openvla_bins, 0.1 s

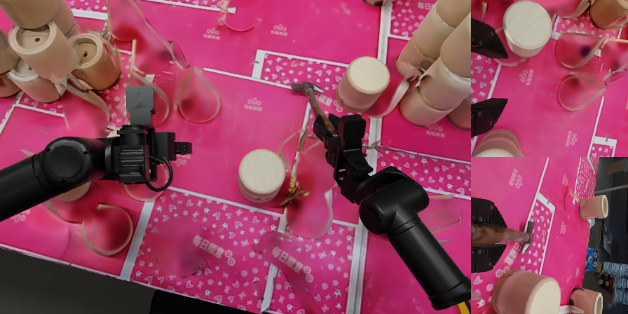R 248 -101 970, -11 -59 80, 99 -12 4, 25. L -159 -17 823, -2 1 100, 100 -4 2, 62. Camera 1021, 0 -31 -95

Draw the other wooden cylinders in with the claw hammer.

130 124 128 128 129 131 0 128 128 128 128 128 128 146
